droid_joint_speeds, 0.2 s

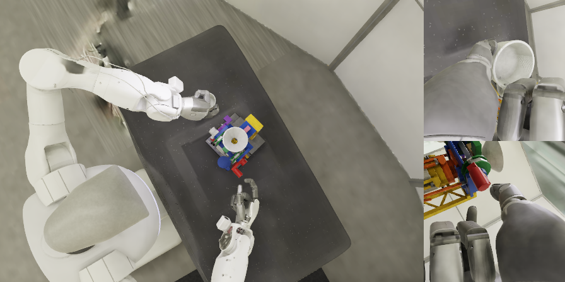R joints 81 -63 -19 98 12 7 19, 486 -127 245, 14 92 36, -70 -16 70, 34, tips -49 -76 196, -46 -116 195, -23 -77 97, -4 -81 91, 15 -88 82. L joints 137 -49 -51 110 -136 11 2, 526 200 274, 67 37 -65, 52 -85 6, 53, tips -49 67 200, -49 133 199, -21 75 100, -1 76 94, 18 83 84. Camera 385 -87 1322, 8 14 -99, 87 -50 0

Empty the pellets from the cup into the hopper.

[0.00, 0.00, 0.00, 0.00, 0.00, 0.00, 0.00, 0.63, 0.000, 0.000, 0.000, 0.000, 0.000, 0.000, 0.000, 0.000, 0.000, 0.000, 0.000, 0.000, 0.000, 0.000, 0.000, -0.55, 0.11, -0.20, -0.18, -0.24, -0.22, -0.52, 0.90, 0.000, 0.000, 0.000, 0.000, 0.000, 0.000, 0.000, 0.000, 0.000, 0.000, 0.000, 0.000, 0.000, 0.000, 0.000]
